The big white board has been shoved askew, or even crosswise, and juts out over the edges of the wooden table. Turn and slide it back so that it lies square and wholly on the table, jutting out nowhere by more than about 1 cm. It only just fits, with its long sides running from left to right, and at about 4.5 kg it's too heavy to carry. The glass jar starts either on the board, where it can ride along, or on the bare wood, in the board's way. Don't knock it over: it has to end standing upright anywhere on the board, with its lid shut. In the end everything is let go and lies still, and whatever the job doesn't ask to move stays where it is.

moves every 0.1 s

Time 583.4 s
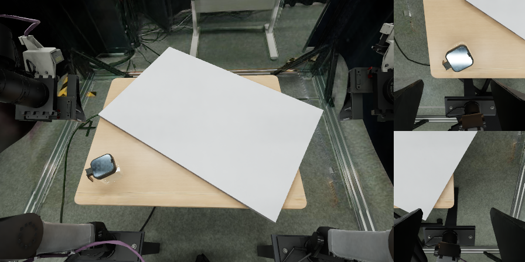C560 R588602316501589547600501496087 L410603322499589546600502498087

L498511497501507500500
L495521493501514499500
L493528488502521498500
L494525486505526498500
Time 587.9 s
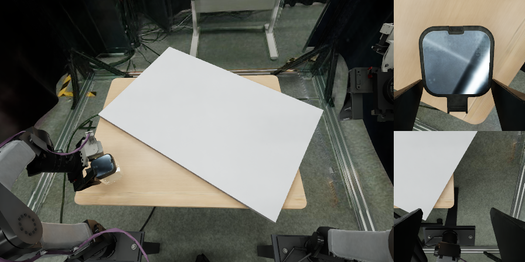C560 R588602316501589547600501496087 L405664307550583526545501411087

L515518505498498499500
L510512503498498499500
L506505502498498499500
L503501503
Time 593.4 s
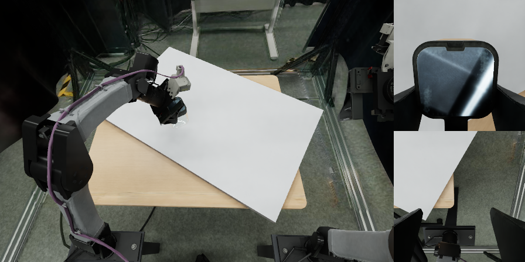C560 R588602316501589547600501496087 L469652356553581525544499410074

L530510527499496503490
L531510528499496503490
L529510527499496503490
L527510526500496503490
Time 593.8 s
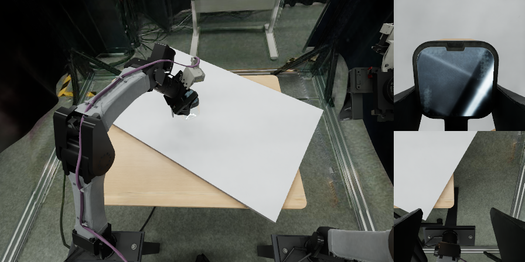C560 R588602316501589547600501496087 L480652365552582525544499410074

L518510519500496503490
L513516515500496503490
L509520513499496503490
L508523512499497503490
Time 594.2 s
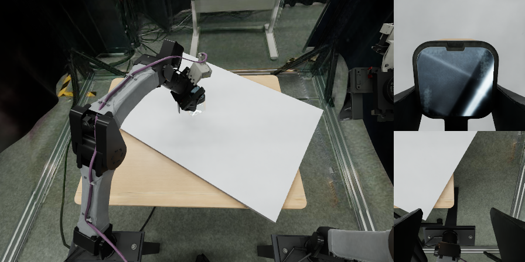C560 R588602316501589547600501496087 L486653370552581525545499411074

L505521508499497503490
L502520505499497503490
L501518505500497503490
L501520505501498503490
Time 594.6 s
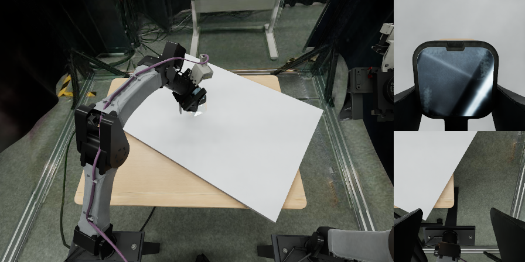C560 R588602316501589547600501496087 L487655371552581525546499411074

L500522504500498503490
L499526501499498503490
L498530498497498504490
L497530497497498504490
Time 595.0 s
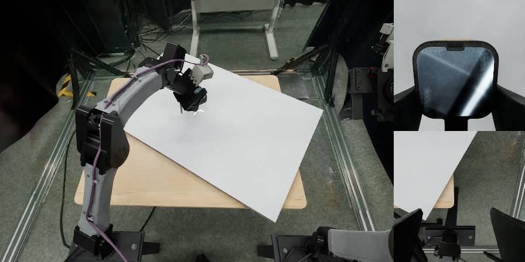C560 R588602316501589547600501496087 L487656372553581527546500411074

L498526498497498504490
L497524498497498504490
L498522498498498504490
L498522498498498504490
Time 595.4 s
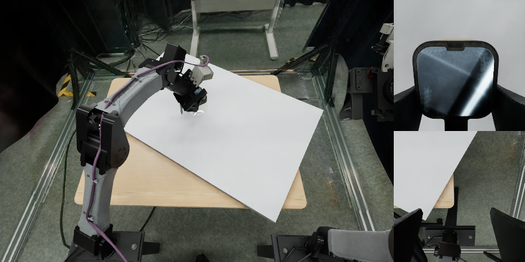C560 R588602316501589547600501496087 L487657372553581527546500411074

L498522498497498504490
L497521499498498504490
L498519499498498503490
L498515499498498503490
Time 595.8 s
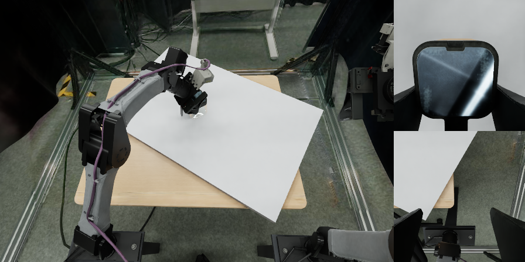C560 R588602316501589547600501496087 L487660372551582527546500411074

L498508499
L499502500
hold
hold
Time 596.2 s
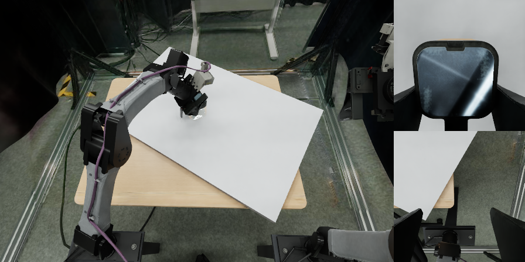C560 R588602316501589547600501496087 L486663372549583526548499412074

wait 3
L500498500
L500498500
L500498500
L500498500
L500498500500501499514
L500498500500501499514
L500498500500501499510
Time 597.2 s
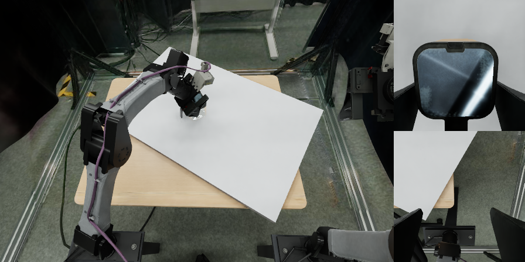C560 R588602316501589546600501496087 L486663372549583526547499412086

hold
hold
hold
hold
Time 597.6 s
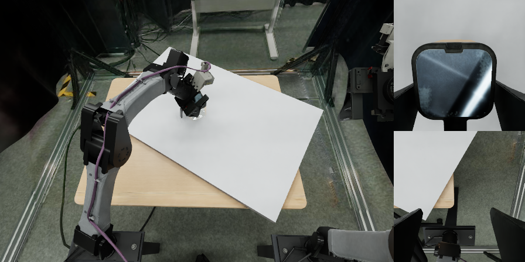C560 R588602316501589546600501496087 L487663371550583525547499412086

hold
R502506504501502502500 L494489497
R503512508502504504500 L488479494
R505521513503506508500 L483469492
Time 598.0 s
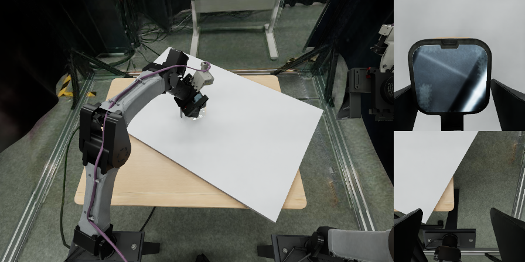C560 R589605318500588547600503495087 L486661370550583524546498411086

R505525514505508510500 L479460493
R504525513505509511500 L478456495
R501523511505509512500 L480455497
R499516509505508510500 L485458502503500500500
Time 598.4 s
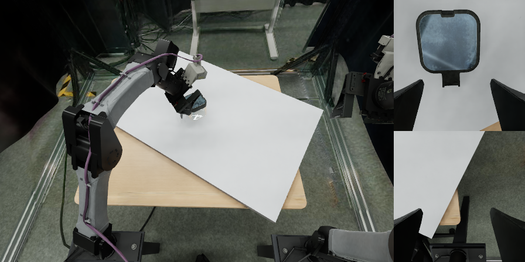C560 R592614324497586550599511487087 L480651366549584522547496412086

R499515508505507510500 L477468509504497496500
R500514509506507510500 L467478514504494494500
R501515510506508510500 L457488514502491493500
R500516510505508510500 L454499511499491493500
